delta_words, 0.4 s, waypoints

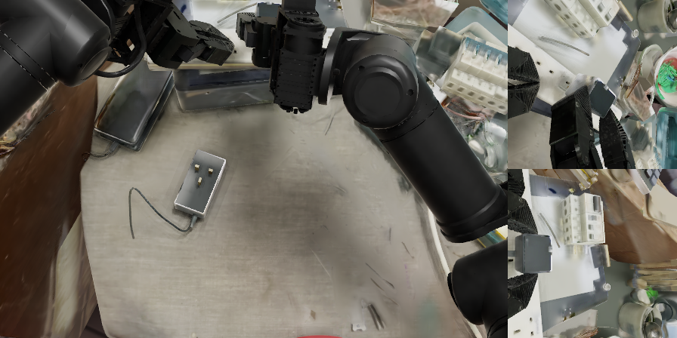R 79 754 481, -5 72 69, 100 7 -1, 46. L 15 797 459, 61 74 30, 55 -12 -83, 0. Camera 933, 7 95 31, 100 -7 0

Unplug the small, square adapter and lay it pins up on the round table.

R right 7 up 3 near 39 tipnear 4 cw 3 tipleft 20 close 45 L right 3 up 25 near 43 tipnear 12 ccw 14 tipright 17
